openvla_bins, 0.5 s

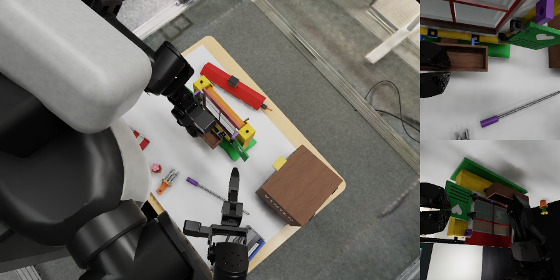R 76 95 977, 11 -82 56, 4 -56 -83, 0. L -35 -22 1091, 24 47 85, -73 67 -17, 4. Camera 1142, 0 -25 -97

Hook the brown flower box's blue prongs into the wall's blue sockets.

128 128 128 128 128 128 0 136 130 130 127 130 134 0
